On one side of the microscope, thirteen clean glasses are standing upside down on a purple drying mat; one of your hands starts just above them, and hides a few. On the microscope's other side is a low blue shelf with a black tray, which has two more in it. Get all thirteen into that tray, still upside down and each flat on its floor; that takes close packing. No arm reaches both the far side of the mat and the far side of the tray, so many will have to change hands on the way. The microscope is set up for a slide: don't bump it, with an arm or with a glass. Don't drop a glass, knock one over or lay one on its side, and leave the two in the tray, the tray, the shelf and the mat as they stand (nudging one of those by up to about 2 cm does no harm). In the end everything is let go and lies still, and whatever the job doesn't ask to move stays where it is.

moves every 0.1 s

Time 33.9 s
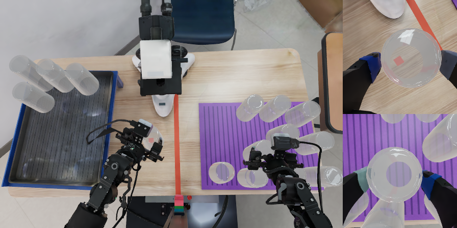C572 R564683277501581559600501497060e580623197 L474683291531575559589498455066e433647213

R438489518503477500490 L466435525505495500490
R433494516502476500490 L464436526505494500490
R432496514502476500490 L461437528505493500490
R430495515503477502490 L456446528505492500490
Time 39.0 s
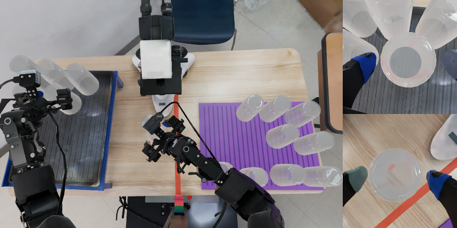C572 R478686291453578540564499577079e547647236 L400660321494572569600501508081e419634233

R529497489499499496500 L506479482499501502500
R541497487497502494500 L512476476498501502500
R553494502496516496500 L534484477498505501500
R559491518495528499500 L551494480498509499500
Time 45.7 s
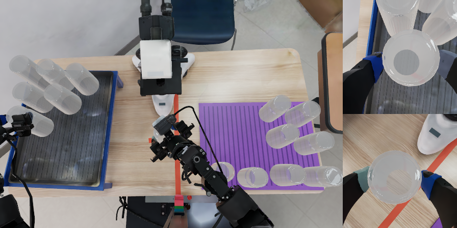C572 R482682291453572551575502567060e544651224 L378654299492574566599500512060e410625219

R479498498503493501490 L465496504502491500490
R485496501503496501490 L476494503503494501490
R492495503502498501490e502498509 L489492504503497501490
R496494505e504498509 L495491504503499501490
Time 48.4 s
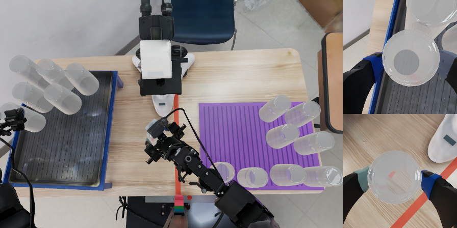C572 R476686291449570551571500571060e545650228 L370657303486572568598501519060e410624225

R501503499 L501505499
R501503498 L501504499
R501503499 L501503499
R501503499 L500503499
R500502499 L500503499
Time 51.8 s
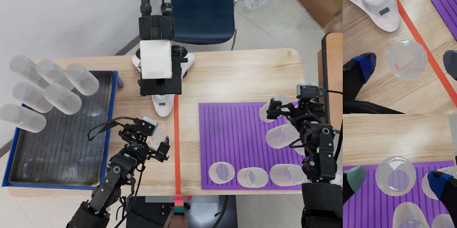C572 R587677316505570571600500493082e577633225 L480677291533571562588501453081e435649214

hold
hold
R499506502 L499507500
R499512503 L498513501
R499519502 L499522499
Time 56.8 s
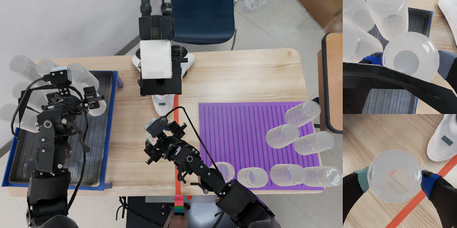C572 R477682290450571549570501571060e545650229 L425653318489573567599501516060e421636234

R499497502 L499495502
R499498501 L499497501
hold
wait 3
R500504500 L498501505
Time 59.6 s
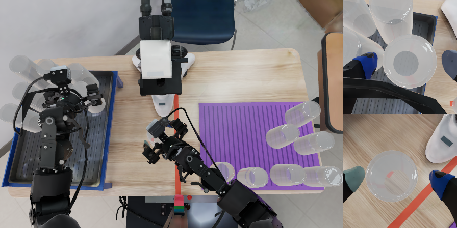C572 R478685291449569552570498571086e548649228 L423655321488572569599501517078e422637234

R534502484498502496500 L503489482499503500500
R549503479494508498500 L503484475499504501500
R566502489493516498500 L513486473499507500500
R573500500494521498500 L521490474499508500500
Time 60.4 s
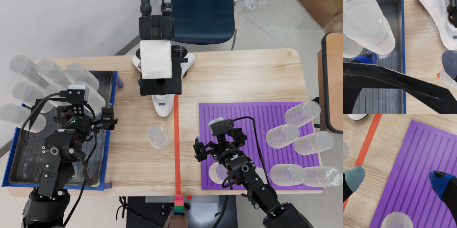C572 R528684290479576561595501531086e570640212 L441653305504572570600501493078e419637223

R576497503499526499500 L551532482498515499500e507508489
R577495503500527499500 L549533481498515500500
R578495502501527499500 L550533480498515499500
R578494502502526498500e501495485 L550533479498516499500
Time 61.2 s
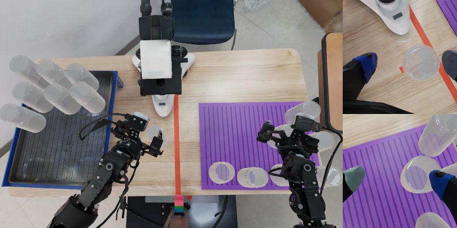C572 R584677293524571567594500466086e574635203 L476673294530570565590501457078e427644218

R536499495501511499500 L517515491499505500500
R524501496501508499500 L511511492498503500500
R511502497500504500500 L505506496
R505502497 L502504497
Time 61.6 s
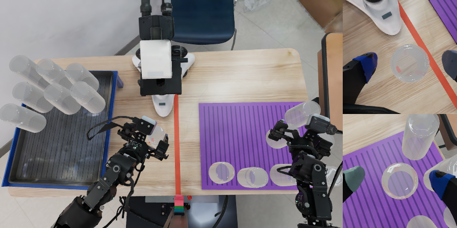C572 R592676293530569566591500458086e574635203 L480675292533570564589501454078e429645217

R502503497 L500504498
R501503498 L500504498
R501503498 L500504498
R501503497 L500504497
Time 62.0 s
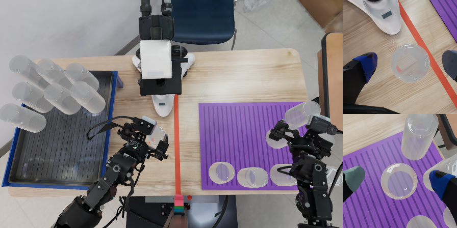C572 R592676293531569565590500457086e574635203 L480676292532570564589501454078e429645217

R500502498 L501503498
R500502499 L500502498
hold
hold
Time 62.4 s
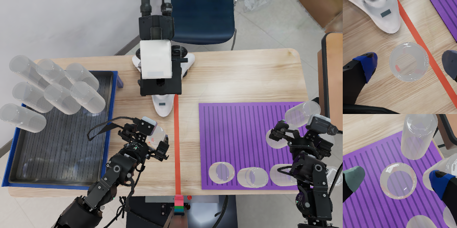C572 R593676292531569565590500457086e574635203 L480676292533570563589501454078e429645217

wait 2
R500509498 L500506499
R500518498 L500513499
R500530497 L499523498
R499537498 L500527498
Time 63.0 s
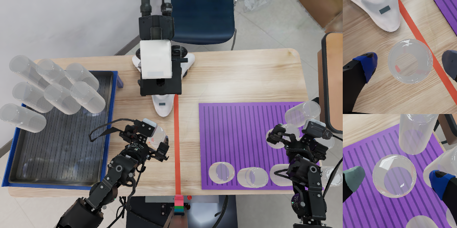C572 R593685291531570564590500456086e572637203 L480682292533570564589501454078e429646216

R499529500 L500523498
R499518501 L500515499
R500506503 L500507500
R500502503 L500503500
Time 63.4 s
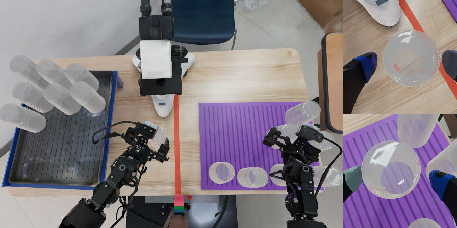C572 R593692290531571564590501456086e569639204 L480687291532571563589501454078e430646215

R500499503
R499498502
R499498502
R499499502
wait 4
R500499500500500500464 L500500500500500500467
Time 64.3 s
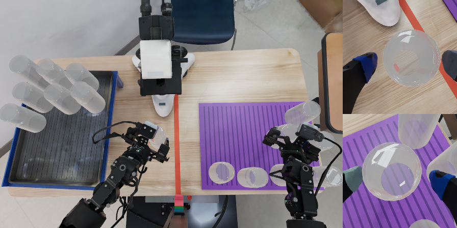C572 R593692291531570564590500456080e569639204 L480687291532571563589500454073e430646215

R500499500500500500464 L500499500500500500467
R501500500500500500477 L500499500500500500479
R501500499500500500484 L500499500500500500486
R498494500500497500484 L499493500500499500486
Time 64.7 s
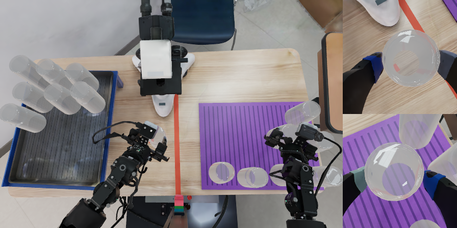C572 R592692291530570564590501457067e570639204 L480687291533571563589500454060e430646215

R495488501500495500484 L498488501500499500486
R477480505501489499490 L490473504501497500490
R464475507501485499490 L482460508502495499490
R445482508501480500490 L471445516504492499490
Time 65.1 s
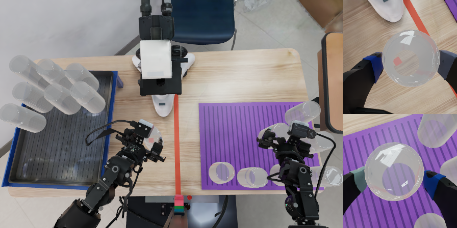C572 R581687291520572567596501471067e571637202 L475679290530574560590499457060e427644215

R436490509502477499490 L467440517504491499490
R430497506501477499490 L463437517505490500490
R428499505501477500490 L461438515505489500490
R429496506502478501490 L456445513505487500490
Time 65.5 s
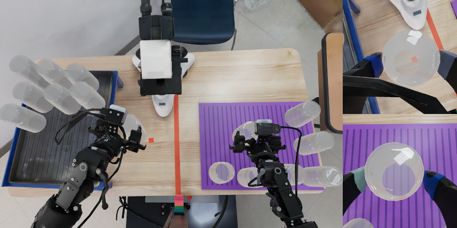C572 R555687292499572569600500502067e571638204 L460659294521574564596498471060e420639219

R430495505502479501490 L452450513505486501490
R429495503502479501490 L444465511504482501490
R428495503502478501490 L438475512504478501490
R428495502502479502490 L434490509502476501490
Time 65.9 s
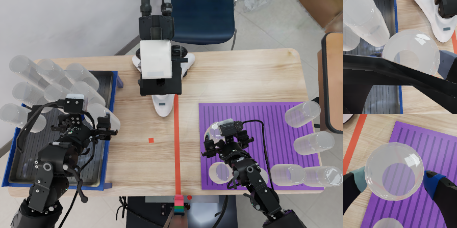C572 R528687292478572566595500531067e566643210 L438647298503572569600500496060e416634218

R429495502502480502490 L433498506501475500490
R429495501501481501490 L433502503501475500490
R429495501501481501490 L431502502502474501490
R430495501502482501490 L434502501502476501490
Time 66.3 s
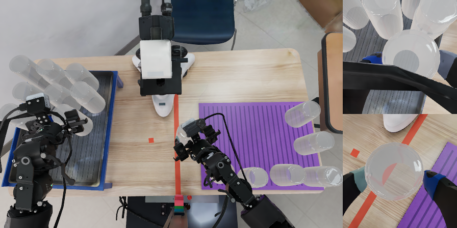C572 R501687291462571558584501554067e557648219 L413650299481573565596500529060e415633215

R433496500502483501490 L437502501502478501490
R444498500501486501490 L447501502502482501490
R454500500501489501490e473504515 L456498504502485502490
R470502500501493500490e481502510 L470495505502489502490
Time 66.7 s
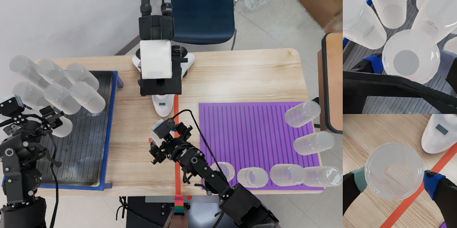C572 R480687290451571551573501569067e547650226 L394654298466574558587500550060e415633217

R480501501501496501490 L480494505502493502490
R491498503 L490493504503497501490e503504506
R495496503 L494492503503498501490e503504504
R497495503 L497492503
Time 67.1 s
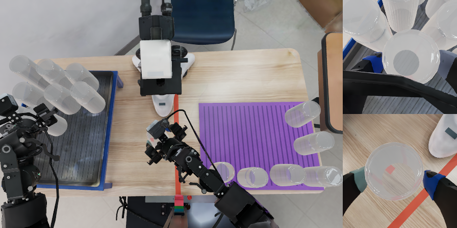C572 R478689290451572549571501570067e545650227 L391654299463573557584500554060e415633219

R497495503 L498494502
R497495503 L498493503
R497495503 L498493503
R498497502 L498495502
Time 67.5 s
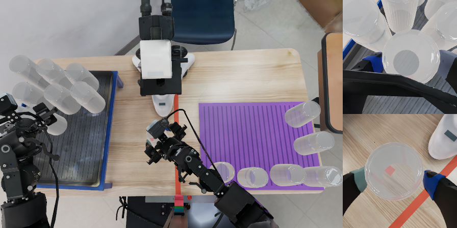C572 R477688290450571550571501570067e544650227 L391653299463573558584500555060e415633219

R499498501 L498496501
L499497500
L499498500
hold
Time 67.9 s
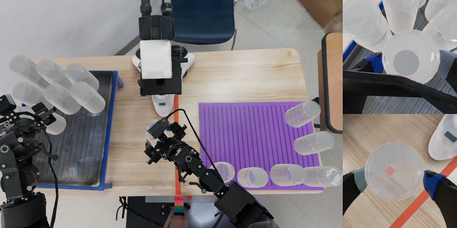C572 R477688291450571550571501570067e544650227 L390652300462572558584500555060e415633219

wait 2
R500504500 L497503503
R500509499 L495507505
R501514498 L496512504
R501516497 L499518502
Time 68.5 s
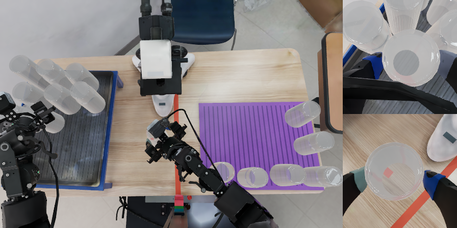C572 R477690292450569552571500570067e544650227 L388654301462571559584500555060e416634220

R501514497 L500516501
R501510497 L500513499
R500506497e503499504 L500507499
R500504497e504499504 L501505499
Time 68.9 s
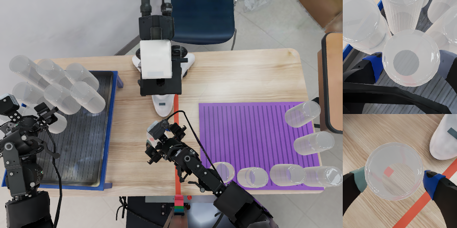C572 R476692291449569551571500571067e544650228 L388657301462572559584499555060e417635219

R502503499 L501504499
R504503500 L501504499
R504502501 L501503499
R503502501 L501503500
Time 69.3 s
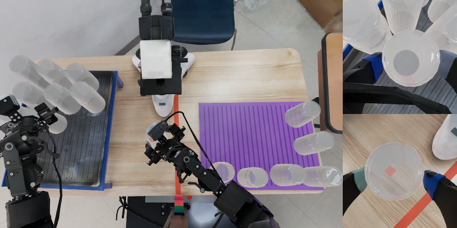C572 R476693290449570550570500571067e545650228 L388657301462572558584500555060e417635219

R502501500 L501503500
hold
hold
hold
hold
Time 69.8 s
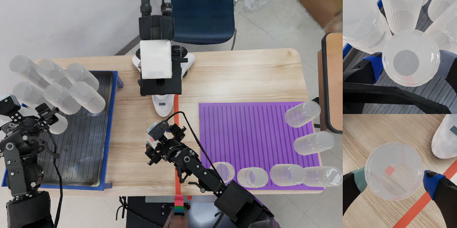C572 R477693290449570550571500571067e545650228 L389658301462572558584500555060e417635219

R499500500500500500521 L500500500500500500520
R500500500499500500521 L500500500500500500520
R504500497499498499516 L505503493499500498515
R508501492498497497500 L511506486497500497500
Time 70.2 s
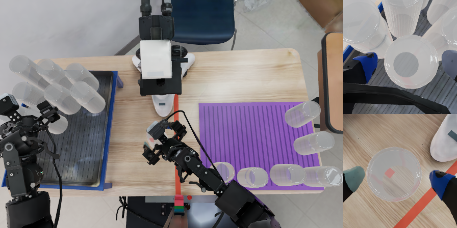C572 R476691291448569551570500571086e545650228 L388656301461571559584499555078e417635219

R518499485496495496500 L523510477494504496500
R525496479495492495500 L532514471493507496500
R538494477495492494500 L549518478493514497500e511510478
R545493474494492493500 L563520487494520498500e512511485
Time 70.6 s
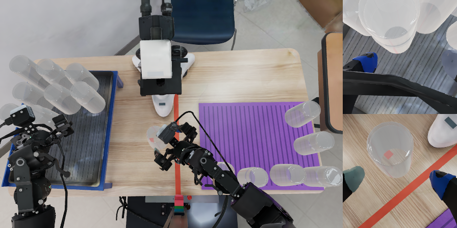C572 R485688286447573544564500577087e554648227 L399660293469576557588500547078e419637211

R551492473494493493500 L573520495496525498500
R551491473495493494500 L574522496497527499500
R552492472496495494500 L575523497499527499500
R552493471496496493500 L575524497500527499500
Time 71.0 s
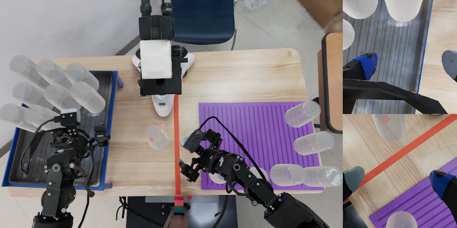C572 R508683275451580534557500582087e573637220 L431668293494577564600501509078e423641209

R550493469496497493500 L575523496501527499500
R549493470496498493500 L574522496501526499500
R545494471494497492500 L573520497502524498500
R542494472494497491500 L572519498503523498500
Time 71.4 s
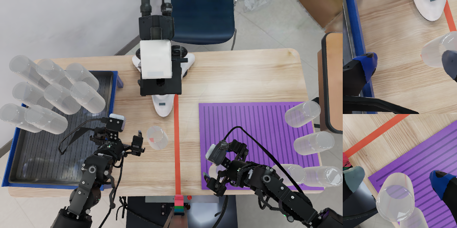C572 R524680266456585529555500584087e585621214 L457675292514575565597501477078e427644210

R531495478495496493500 L560518497502518498500
R524498482495496493500 L550516497501515498500
R515499489497497495500 L532511498500510499500
R510500492498497497500 L521508497499506499500
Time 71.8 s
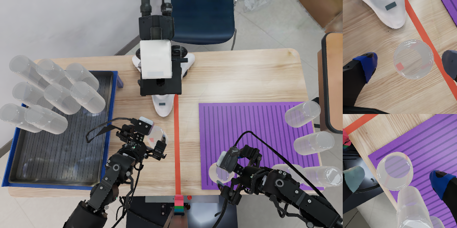C572 R533677260462589524551499586087e590606215 L477680292530572563590500457078e433648213

R505501495 L509505498
R504502496 L504504498
R502503497 L500503498
R502503497 L501502498
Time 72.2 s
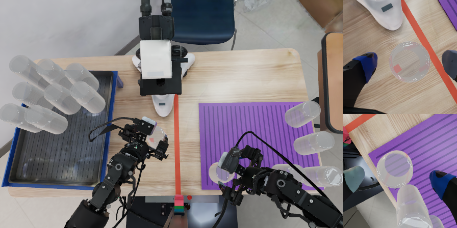C572 R534677259461589523550499587087e591604215 L479681292531571563589500455078e434648214

R502503497 L501502498
R502502498 L501502498
R502502497 L501502498
R501501498 L501502498
L500502498
hold
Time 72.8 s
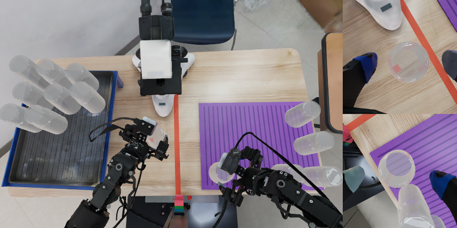C572 R534677259461590522549500587087e590605215 L479681292531571563589500455078e434648214

hold
R500509500 L499507499500500500509
R500518500 L499514498500500500509
R499528500 L500523498500500500505
R500534499 L501528497
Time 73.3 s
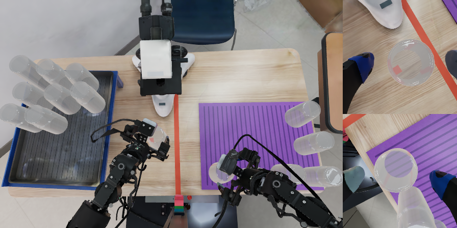C572 R535685258462590522549500587087e589611213 L479687293532571563589500455086e434648213

R499527500 L500524497
R499517501 L500516497
R498507502 L500507499
R499503502 L501502499
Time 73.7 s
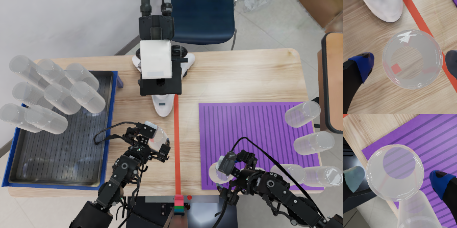C572 R535692258462590521550501587087e587617211 L479692292531571563589500455086e435649213

R498500502
R499499502
R499499502
R499499502
hold
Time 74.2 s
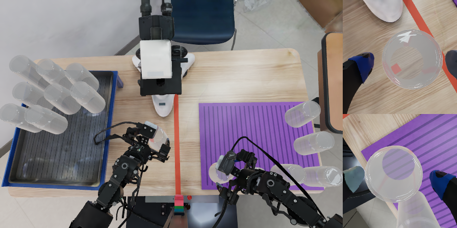C572 R535692258462590521550500587087e587618211 L479692292531571563589500455086e436649213

hold
hold
R500500500500500500463 L500500500500500500463
R499500500500500500463 L500500500500500500463
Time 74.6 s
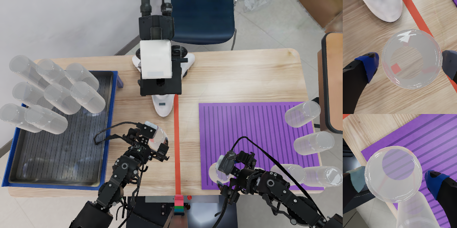C572 R535692258462590521550500587071e587618212 L479692292531571563589500455070e436649213

R500500500500500500476 L500500500500500500476
R500500500500501499485 L499500500500500500484
R498495501500500500485 L499493500500501500484
R496491502500498500485 L498486500500501500484
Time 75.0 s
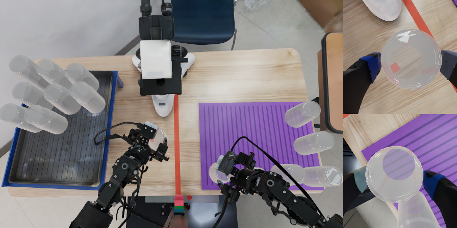C572 R535691258463590521549500587067e587618212 L479692291532573561589500454066e435648213

R488484508501497500490 L489467501501502500490
R480479513501496501490 L479451503502503500490
R467481522502496501490 L468436508505502500490
R457486526501497501490 L465433506504502500490
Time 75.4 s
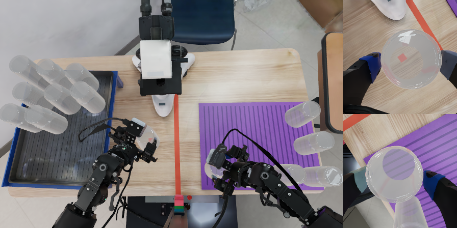C572 R527686263464592519546500589067e583625216 L470676289534574557587498451066e426643212

R449491530502497503490 L459435503505498500490
R448495531502497503490 L453439502505494501490
R448497531501497501490 L444450500504488501490
R449498531 L437461500503485502490
